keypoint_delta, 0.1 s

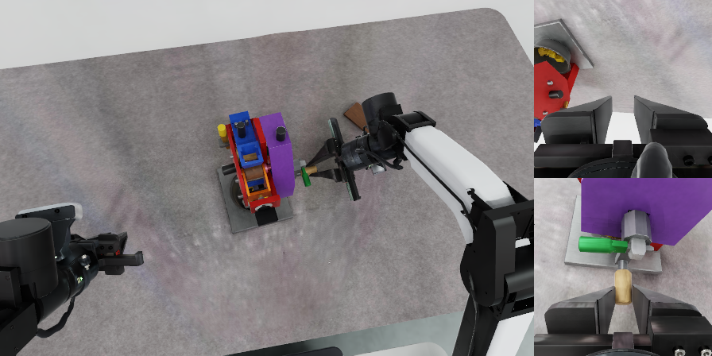R 96 673 301, -73 68 -1, -25 -26 93, 18. L -238 540 125, 13 80 59, -99 14 3, 22. Camera 748, 0 92 39, 100 0 0

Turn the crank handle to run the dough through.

R500500500496496516505505483 L500500500495500500504499500
